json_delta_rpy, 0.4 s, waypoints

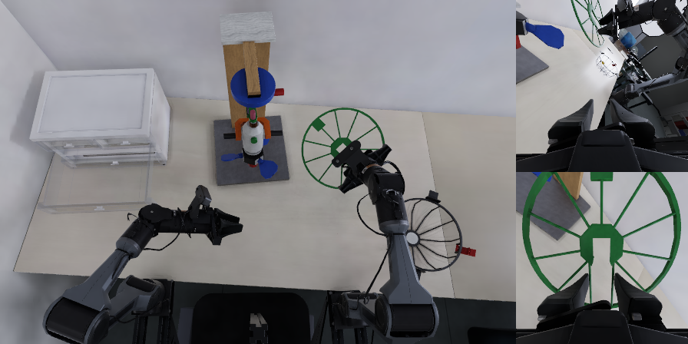R 369 -275 267, 59 0 -81, 61 -66 45, 43. L 182 50 239, 10 -92 -38, -69 -34 64, 27. Camera -6 -3 1088, 37 0 -93, 6 -100 2

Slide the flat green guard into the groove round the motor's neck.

{"right": {"position": {"x": -19.6, "y": 42.8, "z": 7.2}, "rotation": {"roll": -9.4, "pitch": -3.5, "yaw": 19.3}, "grip": 0.00}, "left": {"position": {"x": -8.5, "y": -3.0, "z": -3.1}, "rotation": {"roll": -1.0, "pitch": 1.4, "yaw": -1.8}, "grip": 0.26}}
